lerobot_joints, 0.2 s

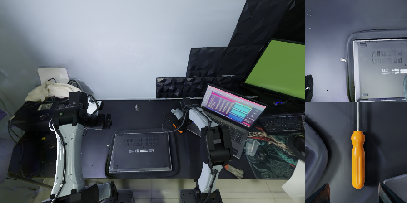R joints 6 108 80 -50 -7 -30, 390 -167 69, 18 15 -97, 60 -80 -1, 52. L joints 13 78 97 -83 7 11, 278 270 299, 46 -3 -89, -1 -100 2, 98. Camera -72 -9 852, 66 3 -75, 1 -100 -3
{"right_j1.pos": 6.0, "right_j2.pos": 108.4, "right_j3.pos": 79.9, "right_j4.pos": -50.2, "right_j5.pos": -7.4, "right_j6.pos": -30.3, "right_grip.pos": 53, "left_j1.pos": 12.5, "left_j2.pos": 77.6, "left_j3.pos": 97.1, "left_j4.pos": -83.3, "left_j5.pos": 7.1, "left_j6.pos": 11.2, "left_grip.pos": 100}

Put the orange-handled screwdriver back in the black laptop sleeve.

{"right_j1.pos": 6.0, "right_j2.pos": 102.2, "right_j3.pos": 80.3, "right_j4.pos": -56.1, "right_j5.pos": -7.3, "right_j6.pos": -30.3, "right_grip.pos": 53, "left_j1.pos": 12.5, "left_j2.pos": 77.6, "left_j3.pos": 97.1, "left_j4.pos": -83.3, "left_j5.pos": 7.1, "left_j6.pos": 11.2, "left_grip.pos": 100}
